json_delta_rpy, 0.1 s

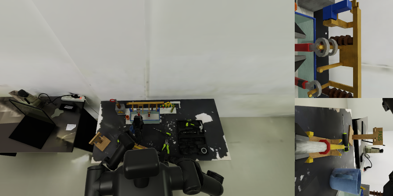R 170 -76 36, 39 89 -24, 92 -40 0, 22. L 455 25 165, 87 -4 -50, -4 -100 0, 29. Camera 44 -28 1300, 46 -3 -89, -6 -100 0

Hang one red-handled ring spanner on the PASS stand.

{"right": {"grip": 0.00}, "left": {"position": {"x": 4.0, "y": -1.0, "z": -3.0}, "rotation": {"roll": -0.2, "pitch": 0.1, "yaw": 0.0}, "grip": 0.27}}
